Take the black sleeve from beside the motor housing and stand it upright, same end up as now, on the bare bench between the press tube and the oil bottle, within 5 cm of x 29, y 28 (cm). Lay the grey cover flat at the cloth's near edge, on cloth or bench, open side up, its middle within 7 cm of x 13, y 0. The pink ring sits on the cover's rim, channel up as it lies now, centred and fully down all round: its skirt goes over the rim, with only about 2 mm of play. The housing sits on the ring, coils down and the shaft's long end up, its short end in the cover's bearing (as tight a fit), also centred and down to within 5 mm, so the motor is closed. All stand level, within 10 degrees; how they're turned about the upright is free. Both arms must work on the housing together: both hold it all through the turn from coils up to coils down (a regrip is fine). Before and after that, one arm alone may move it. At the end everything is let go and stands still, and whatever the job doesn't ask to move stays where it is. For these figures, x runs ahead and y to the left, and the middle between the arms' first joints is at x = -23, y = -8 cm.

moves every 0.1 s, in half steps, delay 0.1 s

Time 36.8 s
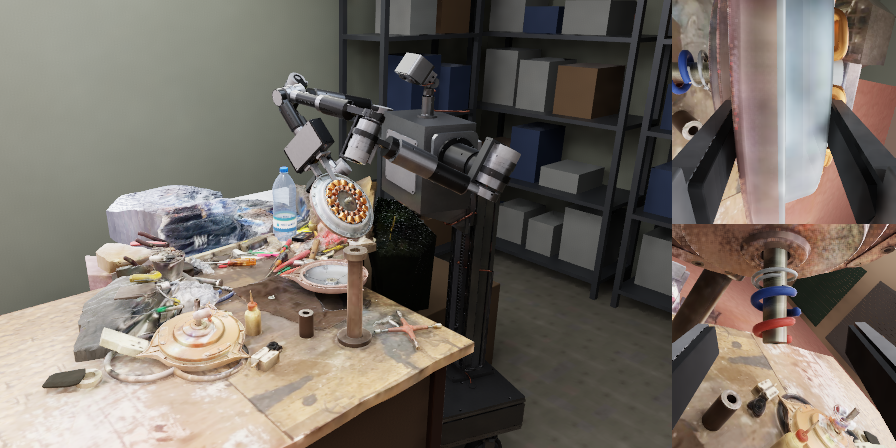C520 R494641668500501400422437499051e455580796 L496617656550573454554432450031e522568630

R504502478500502500495
R507502475500502500495
R508500473e503518482
R506500472500502500500e500520487
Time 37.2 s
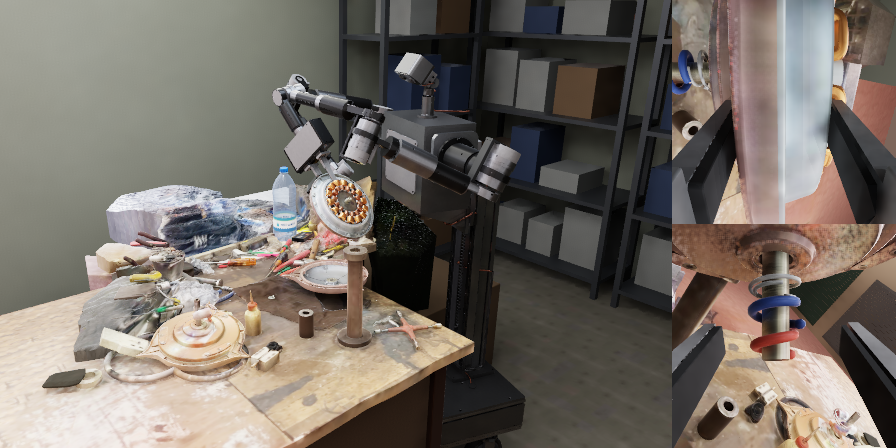C520 R495641663499500400422437501045e456582792 L496617656550573454554432450031e522568630

R503500474
R503500474
R501500475
R499500478e497522497
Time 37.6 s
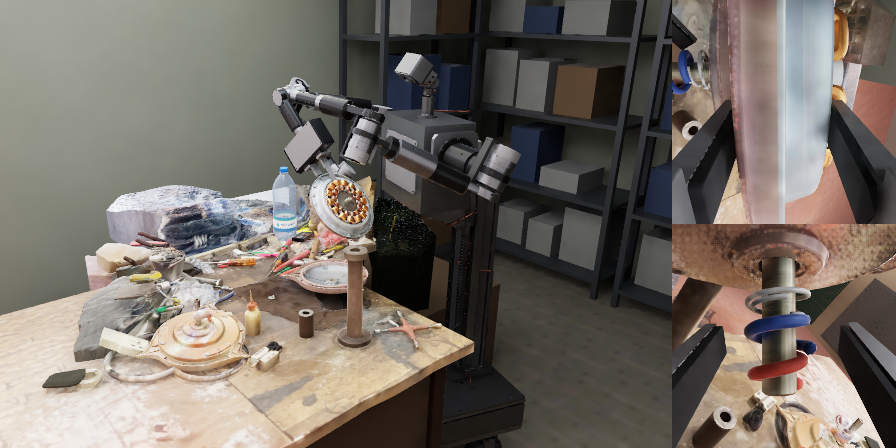C520 R496641657498500400422437502045e456585789 L496617656550573454554432450031e522568630

R499500485e493526502
R498500493500502500460
R501500498500500500460
R503500499500500500482
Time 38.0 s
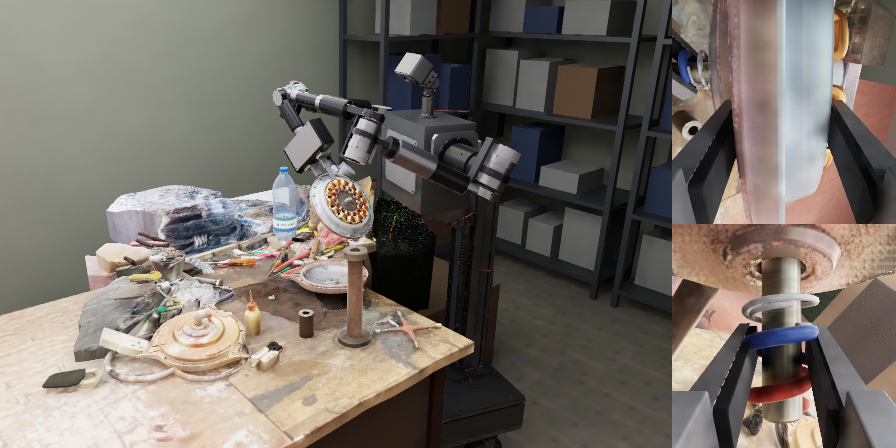C520 R496641655497501400422437502014e456587789 L496617656550573454554432450031e522568630

R500500500500500500487
R500500500500500500487
R497500501500500500487
R499498504502500505490 L499500502504498501490
R491498507504502508490 L497498501509498505490
R488492510505500515490e499476515 L496494500514494509490e515484478
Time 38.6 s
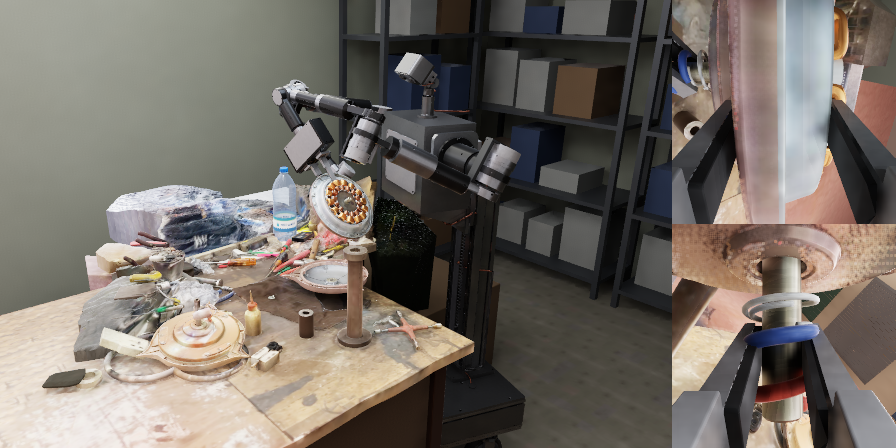C520 R495641656497502400424435501014e457584789 L496617656549575456555434449031e523567628

R484490515508500518490e502464518 L494492500517492511490e517482472
R481488516508502520490 L494492500517492511490
R481488516508502520490 L496494500517492511490
R481488516507500522490 L496494500519492511490
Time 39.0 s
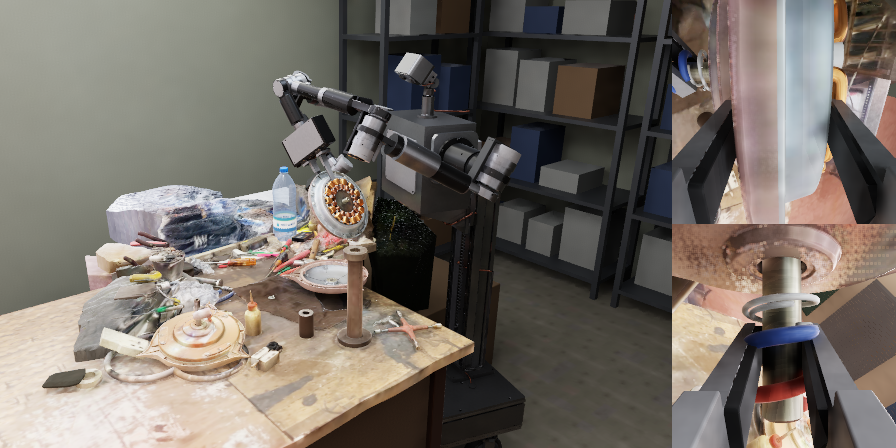C520 R492639659495508400434425497014e458576792 L495616656545584469563446445031e526565621

R482486515507500522490e509460516 L494492500519492511490
R482486515507500522490e508462518 L494492500519492511490
R480484514506498524490 L496494500519492513490
R482484515506498524490 L496496500519492513490
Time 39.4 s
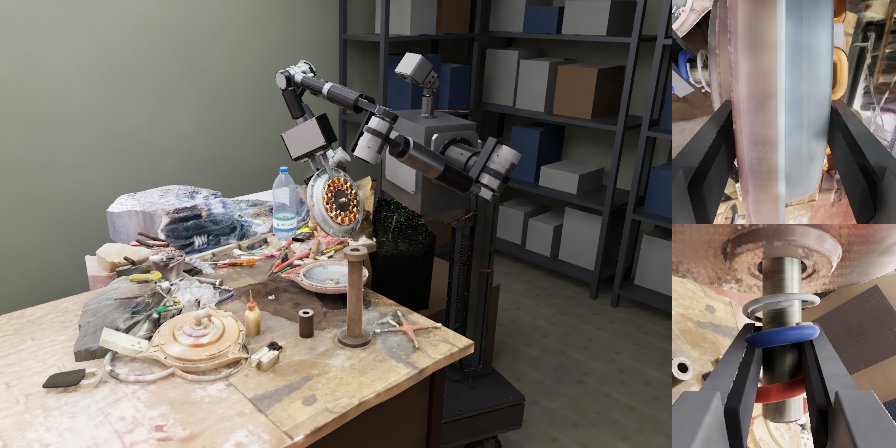C520 R488637662494512401447416492014e461566794 L493614656538591484571460442032e530565612

R482484515506500524490 L496496499519494511490
R482484513506498524490 L496494499519494511490
R482482513506498524490e515466516 L496494499520494514490
R480482514505498525490e513468518 L496496499520494514490
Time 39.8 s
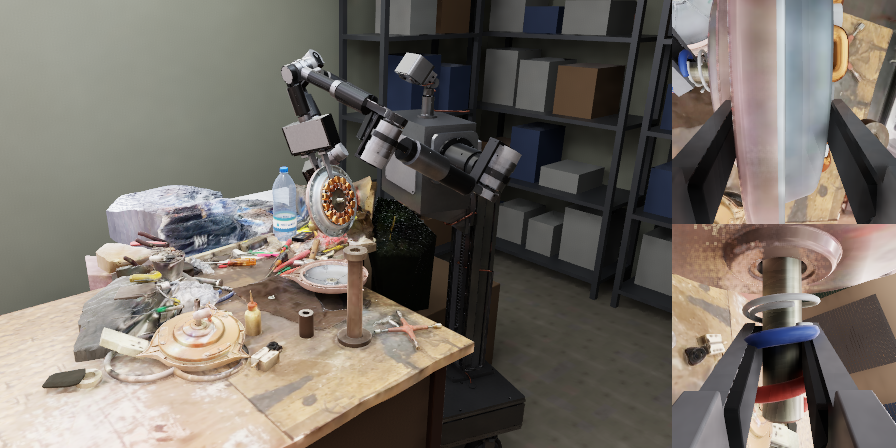C520 R485634665493516402460409488014e465558796 L493613656531595497576473441032e534565604

R482480513505496525490 L496496499520494514490
R482480513505496525490 L496498500520494514490
R483480511503496527490 L496498499520494514490
R483480511505496527490 L496498499520494514490
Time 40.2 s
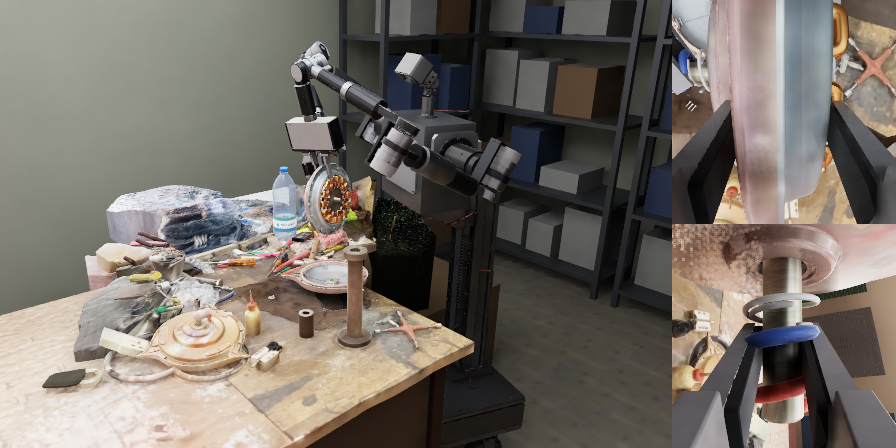C520 R481631668492519402480404483014e470549799 L492613657519597515581493442032e541569592

R483480511505496527490 L496498499520494514490
R484478509504494529490e512478519 L496498500520494514490
R483480511505494527490e509480522 L497498501520494516490
R483476511504492529490 L498500499522494517490
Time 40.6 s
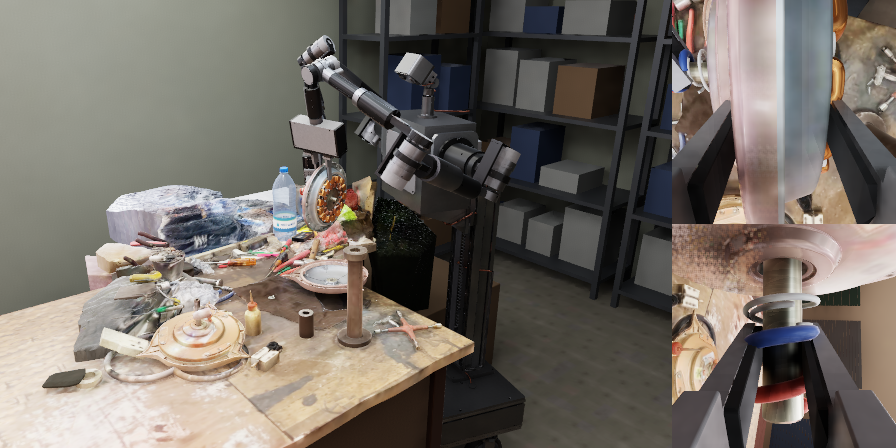C520 R478627670492521403500402479014e474543801 L491613657507595529583511445032e547575582

R486476510504492529490 L496500499522496517490
R484476509504492529490 L496500500522496517490
R484476509504492529490 L495502502522496517490
R484476509502492530490 L496502500521496518490
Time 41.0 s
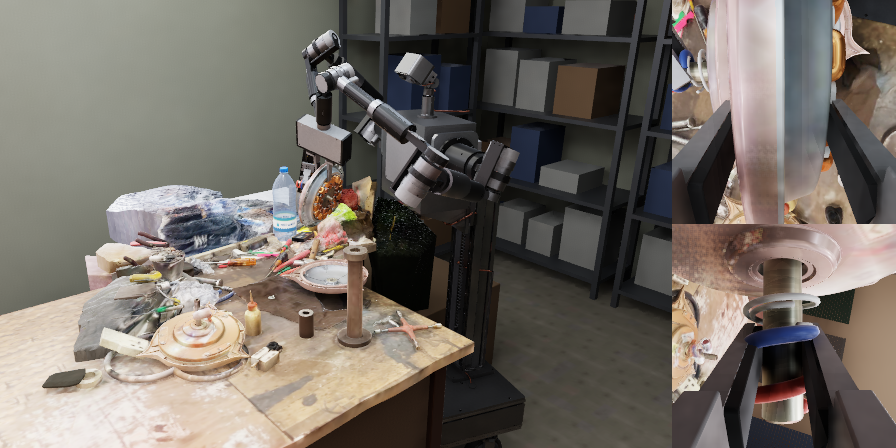C520 R475623673494524403522406476014e478538805 L490613658494590544581530450032e555583572

R486476508503490531490e507486522 L495502502521496518490
R486476508503488531490 L495504502523496519490
R486472508503488533490 L495504502523496519490
R487472506503488531490 L493504502523498519490
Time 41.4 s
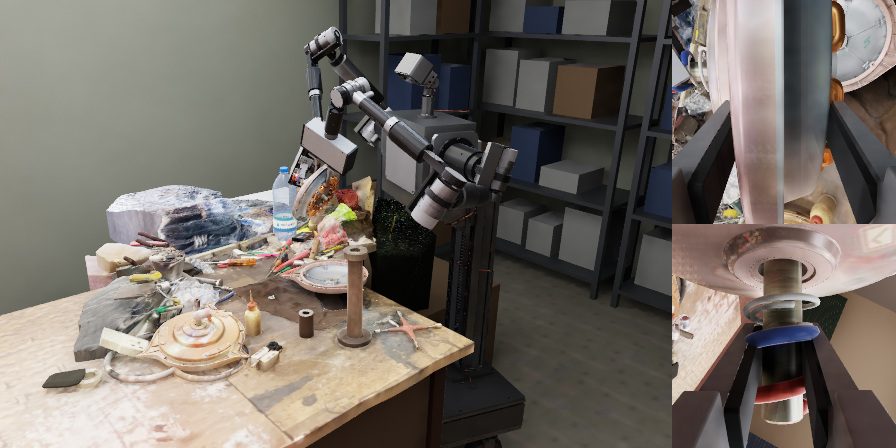C520 R473619674497525403542413476014e479536809 L489614658482581556576547456032e563592565

R487472506503486533490 L492504504522498521490
R488472508503486533490 L492506505521498523490e550548474
R489472507503484533490 L492506505521498523490
R489472507503484533490 L490506505521498523490
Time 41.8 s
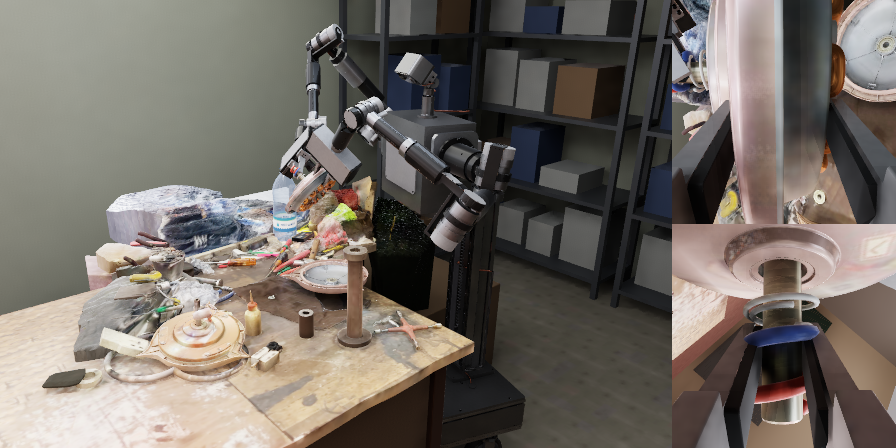C520 R471614676502529404567429480014e479534815 L487615660468565569565568466032e574604559

R489470507503484533490e490502533 L489506507521498523490
R492472505503482533490 L489508507521500523490
R492472505503482533490 L486508508520500522490
R492474505503482531490 L486508508518500521490
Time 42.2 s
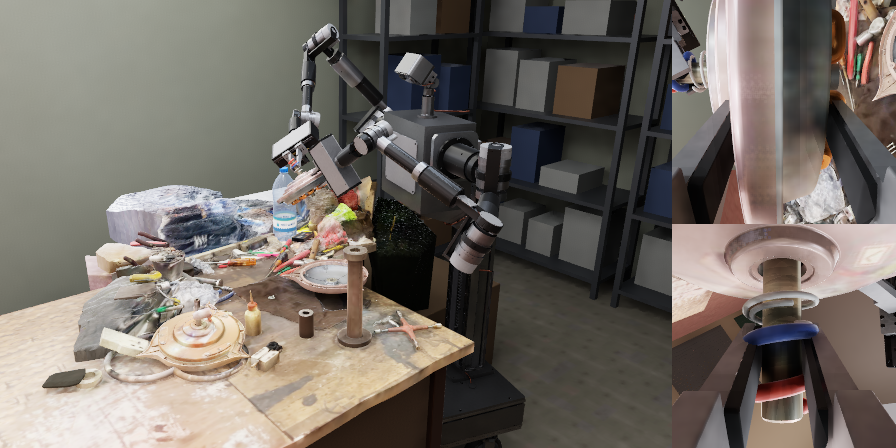C520 R469610678507534406585448488014e475537822 L485616662458547577549584476032e583615556

R494474504502484529490 L486506508518500521490
R495478502498490516490e493506512 L492504505513500511490
R497484503501490515490 L492504505512500509490
R497486503504488523490 L487502506513500516490
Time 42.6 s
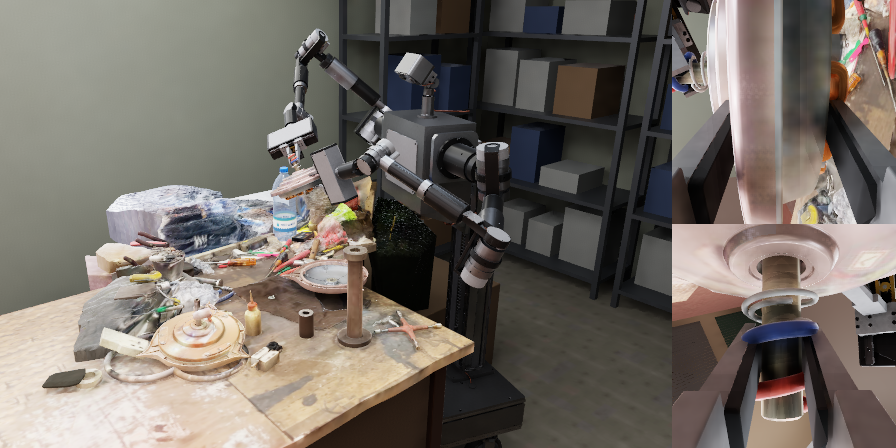C520 R468607679511537408593464497014e472539827 L482617663453533582536592483031e587623556

R495484502505488521490 L489504507512500513490
R497486503505490517490 L490502505510500512490
R497488503503490516490 L488502504508500512490e501540509
R499490502503490516490 L490502505507500509490e498538510
